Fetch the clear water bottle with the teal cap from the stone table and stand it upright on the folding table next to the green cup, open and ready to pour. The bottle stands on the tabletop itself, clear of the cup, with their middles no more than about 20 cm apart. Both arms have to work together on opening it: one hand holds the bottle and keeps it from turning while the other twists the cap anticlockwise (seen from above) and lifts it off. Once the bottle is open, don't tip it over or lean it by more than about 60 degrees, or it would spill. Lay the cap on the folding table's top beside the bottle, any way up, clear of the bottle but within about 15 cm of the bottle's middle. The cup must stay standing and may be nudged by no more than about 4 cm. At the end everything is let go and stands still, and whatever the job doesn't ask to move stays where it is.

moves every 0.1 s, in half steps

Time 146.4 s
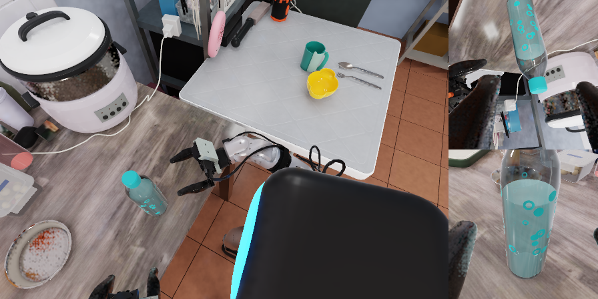C561 R471633307407518469468501595078e554642313 L467604253477579557403480488051e483586195

L493484504509496502500
L493482504507498502500
L495484503506498500500
L497484503506498500500
L493484504507496502500
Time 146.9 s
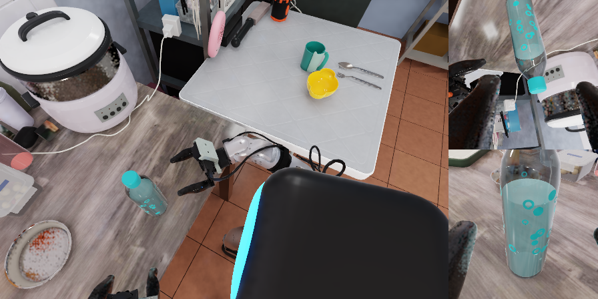C561 R471633307407518469468501595078e554642313 L466603253476579557403480487051e483586195

L495484503506498500500
L497484505508498500500
L495484503508498500500
L495482503509498502500
L497484505508498500500
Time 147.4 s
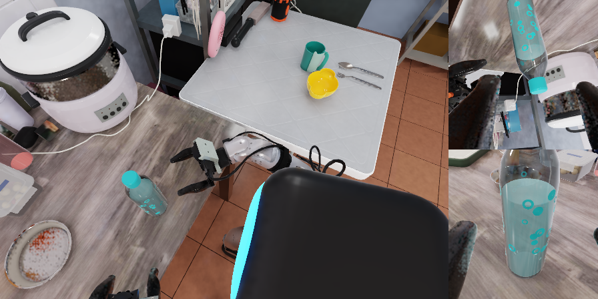C561 R471633307407518469468501595078e554642313 L467604253477579557403480488051e484586195

L493482504507496502500
L495484503506498500500
L495484503508498500500
L495484503508498500500
L493482504509498502500
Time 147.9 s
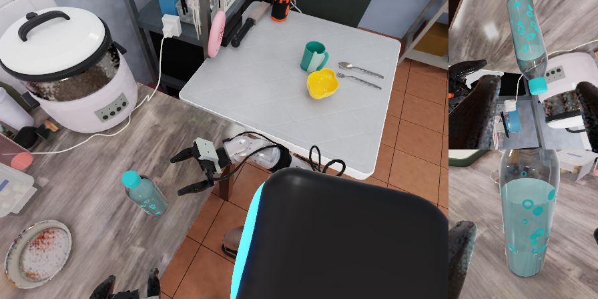C561 R471633307407518469469501595078e554642313 L467604253477579557403480488051e484586195

L493480504507496502500
L493482504507496502500
L495484503506498500500
L495486503508498498500
L493484504508498500500
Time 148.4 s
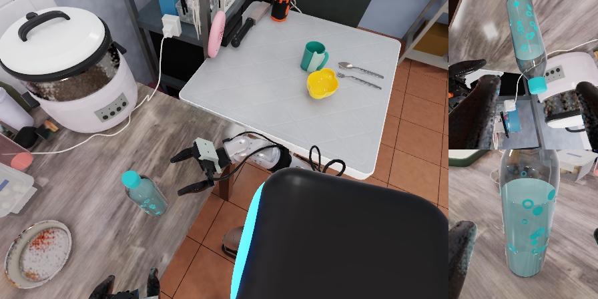C561 R471633307407518469469501595078e554642313 L467604253477579557403480488051e484586195

L493484504508498500500
L493482506509498502500
L495482505507498502500
L495484505507498502500
L497484505506498500500
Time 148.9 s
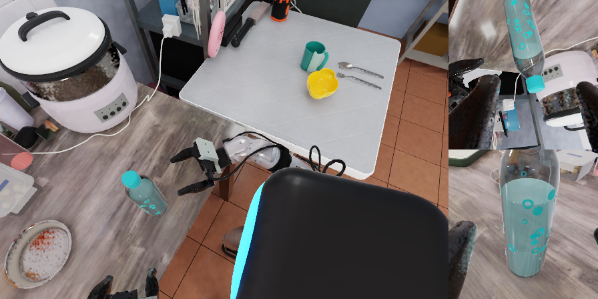C561 R471633307407518469469501595078e554642313 L466603253475578557403479487051e484586195

L497486505506498498500
L497486505508498498500
L495486503508498498500
L495484505508498500500
L495482505509498502500
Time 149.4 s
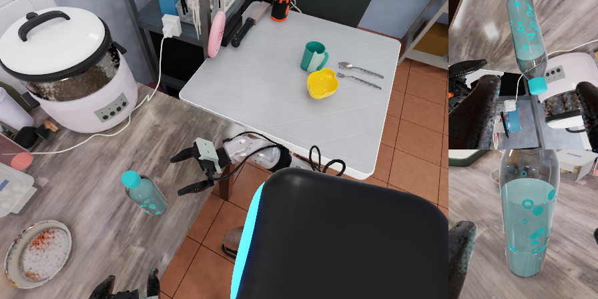C561 R471633307407518469469501595078e554642313 L467604253476579557403480487051e483586195

L493482504507498502500
L497482505508498500500
L495484503506498500500
L495484503508498500500
L495484505508498500500
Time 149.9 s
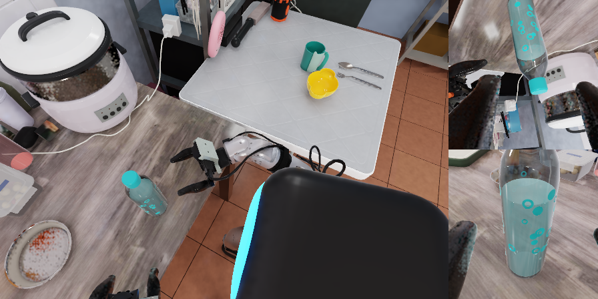C561 R471633307407518469469501595078e554642313 L467604253477579557403481488051e483586195

L493482504507496502500
L493482504507498502500
L497484505508498500500
L495484503508498500500
L495482503509498502500
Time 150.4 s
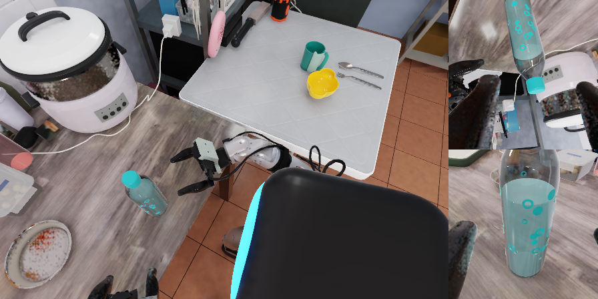C561 R471633307407518469469501595078e554642313 L466604253476579557403480487051e483586195

L497482505508498500500
L493484504507496502500
L495484503506498500500
L497484503506498498500
L495484503508498500500
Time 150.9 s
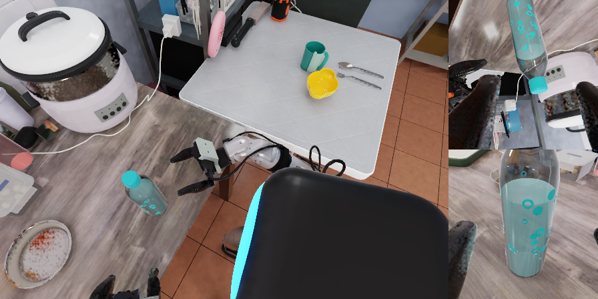C561 R471633307407518469469501595078e554642313 L467604253477579557403480488051e483586195

R482504494 L493484504508496500500
R464508487 L493484504508496500500
R447514479 L493482504507498502500
R442518476 L495482503506498500500
R440520476 L493482504507498502500
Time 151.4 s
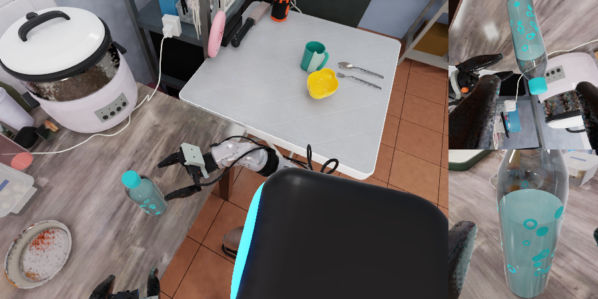C561 R462634304407517468468501595078e546643313 L467604253477579557403480488051e483586195

R440520476 L493482504509496502500
R447516479 L493484504508496500500
R453512479 L495484505508498500500
R465508484 L497484503508498500500
R474504486 L497484505508498500500
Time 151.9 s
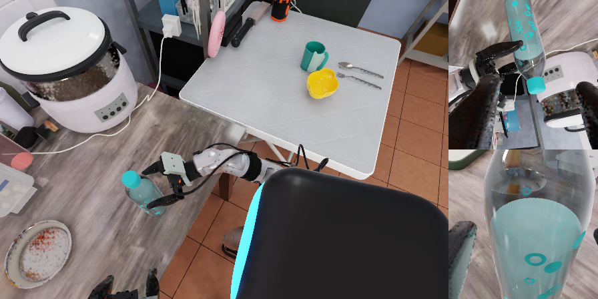C561 R452638300407519468468502595078e537644313 L466603253476578557403480487051e484586195

R483498492502498501460 L497484505506498500500
R490494494503498503460 L495484505506498500500
R495494495503498503460 L495484503506498498500
R495494497503500503460 L495484503508498498500
R495494497503500503460 L493484504508498500500
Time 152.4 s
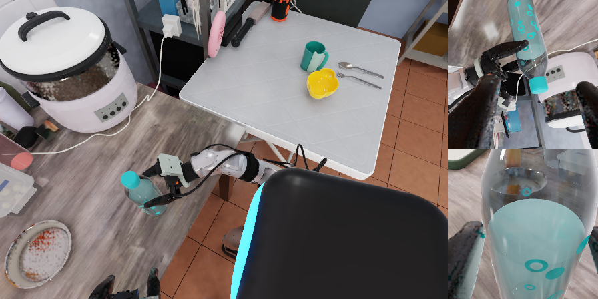C561 R451638300407519468468502595067e536644312 L467604253477579557403480488051e484586195

R495494497 L493484504509496502500
R497494497 L493482504509498502500
R497494497 L497482505508498500500
R497494497 L495482505506498500500
R497494497 L493482504507498502500
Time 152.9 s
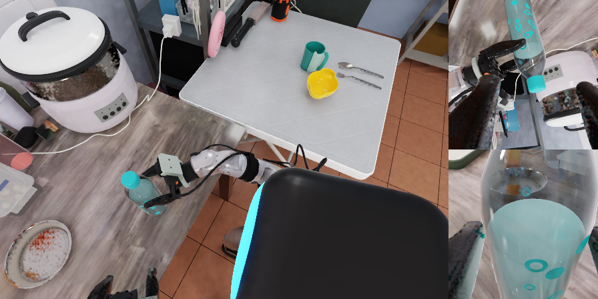C561 R451638300407519468468502595067e536644312 L466603253476578557403479487051e484586195

R497494497 L497486503506498500500
R497494497 L495486503508498500500
R498494499 L495484503508498500500
R498494499 L497482505508498500500
R498494501 L493482506507496502500
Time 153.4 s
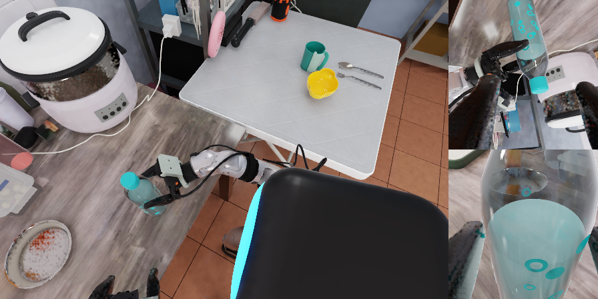C561 R451638299407519468468501595067e536644312 L466603253476579557403480487051e483586195

R498494501 L493482506507498502500
R498494501 L497484505508498500500
R498494501 L495484503508498500500
R498494501 L493484504508498500500
R498496501 L495484505508498500500
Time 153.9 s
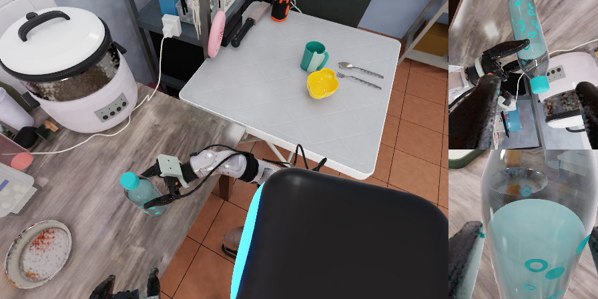C561 R451638299407520468468501595067e536644312 L467604253477579557403480488051e483586195

R498496501 L493482504507496502500
R498496501 L495482503507498502500
R498496501 L497484503506498498500
R500496500 L495484503508498500500
R500496500 L492484502506496500500
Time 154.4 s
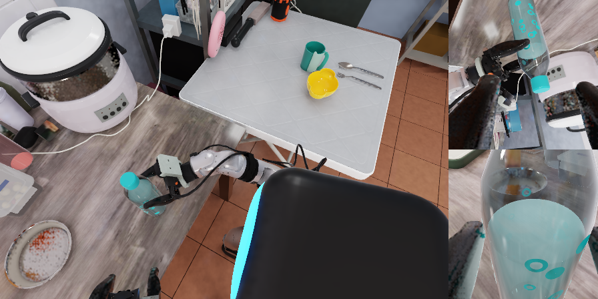C561 R451638299407520468468501595067e536644312 L467604254477579557403480488051e483586195

R500496500 L492484502508496500500
R500496500 L492484502507496502500
R500496500 L492484502506496500500
R504478501 L495482503508498500500
R509460502 L495484503508498500500
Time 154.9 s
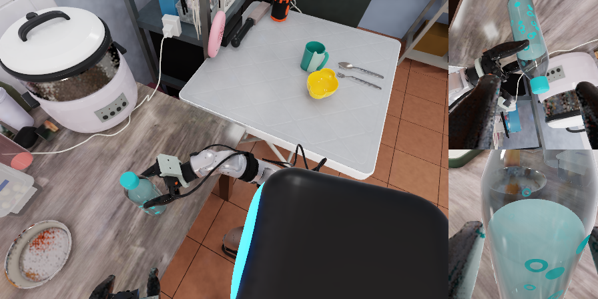C561 R451638300407521469469501595067e535644312 L467604253477579557403480488051e484585195

R514444498503502505490 L493484504509498502500
R516434490507502511490 L493482504507498502500e515484488
R514448474517506516490 L493482504507496502500e519480487
R510466466523510519490 L493484504507496502500
R505482455531514523490 L498490507508500498500
